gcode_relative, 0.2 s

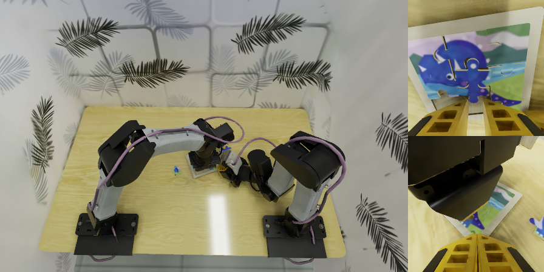R 206 -72 15, 37 80 -47, 91 -42 -2, 0. L 210 -12 16, 0 -1 -100, 26 -97 1, 14. Camera -123 -16 866, 48 1 -88, 1 -100 0

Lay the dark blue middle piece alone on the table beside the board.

T2 G91 G1 X0.0 Y0.0 Z0.0 A0.0 B0.0 C0.0 S15.8
